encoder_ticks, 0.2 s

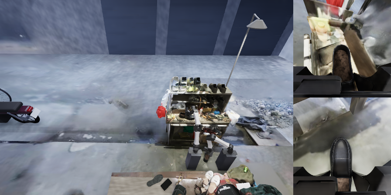R joints 59 170 57 22 30 90, 161 -70 -261, 42 -27 -87, -52 -86 1, 71. L joints 2 117 139 -77 -35 -65, 460 337 367, 44 60 -66, 90 -30 32, 72. Camera -1209 934 1946, 81 2 -59, 3 -100 0
2723,3983,2700,2296,2387,3076,71,2076,3377,3630,1172,1644,1306,72

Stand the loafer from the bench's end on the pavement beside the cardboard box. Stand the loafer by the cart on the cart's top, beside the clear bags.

2725,4001,2707,2307,2388,3065,74,2077,3381,3635,1163,1652,1308,74
